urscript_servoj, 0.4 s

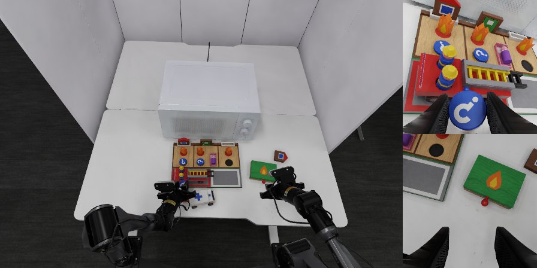R joints 17 50 -36 -3 46 3, 224 -246 194, 52 15 -84, 27 -96 0, 43. L joints -65 90 -18 -61 -43 -1, 248 112 109, 81 -26 -53, -5 -92 38, 35. Camera -93 47 1073, 52 -1 -85, 2 -100 2
servoj([0.2967, 0.8810, -0.6315, -0.0519, 0.7958, 0.0558]) # right
rq_move(145) # right
servoj([-1.1357, 1.5661, -0.3131, -1.0731, -0.7579, -0.0242]) # left
rq_move(166) # left

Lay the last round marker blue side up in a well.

rq_move(143) # right
servoj([-0.9384, 1.8147, -0.7426, -0.6807, -0.4549, 0.1299]) # left
rq_move(195) # left
